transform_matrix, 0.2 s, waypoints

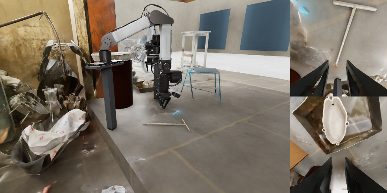R 176 -502 222, 6 -1 -100, -92 -39 -5, 32. L -245 107 126, 3 1 -100, -66 75 -1, 42. Camera -615 963 495, 47 -82 -32, -87 -50 -2
right matrix: 0.388 -0.920 0.058 0.176 -0.921 -0.389 -0.007 -0.502 0.029 -0.051 -0.998 0.222; gripper: 0.032
left matrix: -0.749 -0.662 0.026 -0.245 -0.662 0.749 0.009 0.107 -0.025 -0.011 -1.000 0.126; gripper: 0.042

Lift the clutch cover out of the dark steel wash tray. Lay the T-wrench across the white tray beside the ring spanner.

right matrix: 0.290 -0.956 0.030 0.172 -0.957 -0.291 -0.015 -0.522 0.023 -0.024 -0.999 0.190
left matrix: -0.824 -0.567 0.010 -0.269 -0.567 0.824 0.011 0.108 -0.014 0.004 -1.000 0.103; gripper: 0.043
